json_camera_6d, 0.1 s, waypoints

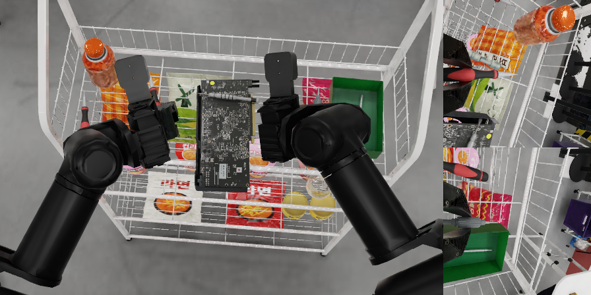R 187 -77 1105, 40 -22 89, 91 -4 -42, 17. L -128 -76 1108, -6 -25 97, 97 -25 -1, 17. Camera 1090, 0 -35 -94
{"right": {"position": [0.187, -0.077, 1.105], "rotation": [-0.126, -0.974, -0.189, 0.908, -0.037, -0.417], "gripper": 0.017}, "left": {"position": [-0.128, -0.076, 1.108], "rotation": [-0.248, -0.934, -0.256, 0.967, -0.254, -0.010], "gripper": 0.017}}

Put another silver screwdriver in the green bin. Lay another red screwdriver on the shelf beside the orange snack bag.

{"right": {"position": [0.230, -0.081, 1.103], "rotation": [-0.026, -0.971, -0.236, 0.974, 0.029, -0.226], "gripper": 0.000}, "left": {"position": [-0.181, -0.063, 1.100], "rotation": [-0.065, -0.967, -0.247, 0.961, -0.127, 0.245], "gripper": 0.000}}
